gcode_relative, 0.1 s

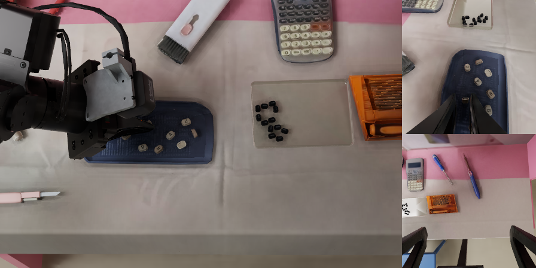R 278 -359 303, 48 1 -87, -1 -100 -2, 98. L 303 97 25, 12 -75 -66, -99 -15 -1, 19. Camera -6 -1 835, 34 3 -94, 1 -100 -3

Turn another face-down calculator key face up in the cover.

T2 G91 G1 X-0.3 Y0.1 Z-1.8 A0.1 B0.4 C0.3 S18.0
